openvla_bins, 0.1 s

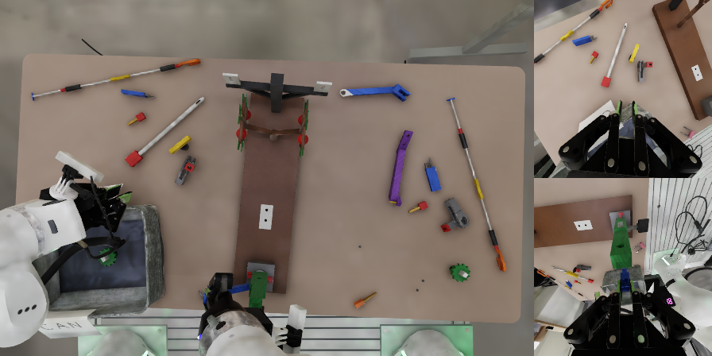R -96 210 621, -30 -1 95, -10 100 -2, 20. L -299 35 734, 34 -25 91, 84 52 -18, 24. Camera 852, -2 -2 -100

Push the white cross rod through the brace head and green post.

128 128 128 128 128 128 1 127 119 134 134 129 137 70
